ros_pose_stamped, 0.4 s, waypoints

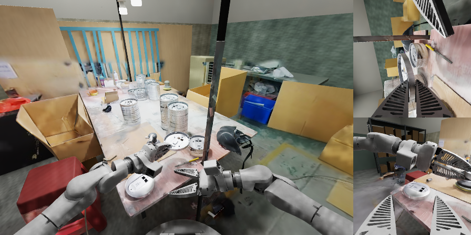R 273 44 92, 18 94 -30, 98 -19 -1, 103. L 445 78 138, 77 -57 -29, -16 27 -95, 16. Base. Camera -118 26 640, 87 1 -50, 0 -100 -1
right_pose: {position: {x: 0.2729, y: 0.0437, z: 0.0919}, orientation: {x: -0.623, y: -0.510, z: -0.454, w: 0.383}}
right_gripper: {position: 0.1027}
left_pose: {position: {x: 0.4446, y: 0.0775, z: 0.1378}, orientation: {x: -0.317, y: 0.738, z: -0.515, w: 0.297}}
left_gripper: {position: 0.0160}
base: {forward: 0.0000, left: 0.0000, turn_left: 0.000}

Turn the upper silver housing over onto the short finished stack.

right_pose: {position: {x: 0.2728, y: 0.0437, z: 0.0918}, orientation: {x: -0.623, y: -0.510, z: -0.454, w: 0.383}}
right_gripper: {position: 0.1021}
left_pose: {position: {x: 0.5172, y: -0.0252, z: 0.1302}, orientation: {x: -0.301, y: 0.793, z: -0.465, w: 0.252}}
left_gripper: {position: 0.0000}
base: {forward: -0.0001, left: 0.0001, turn_left: 0.000}
